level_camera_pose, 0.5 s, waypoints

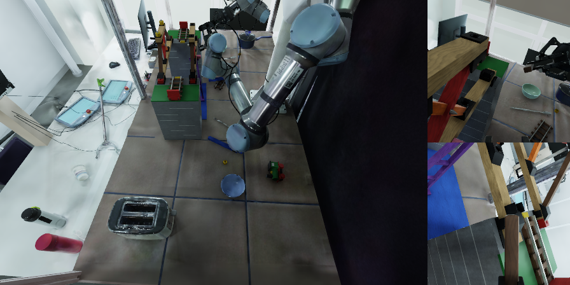R -12 600 1401, -82 57 -11, -57 -77 27, 14. L -25 561 1087, -16 48 87, 93 -23 30, 34. Camera 1019, 1 82 57, 100 -1 0
R497650600418557489443423527014 L494640522484548587593477530034

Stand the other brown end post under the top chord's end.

R474643576401509493488418557000 L494640522484548587593477529034
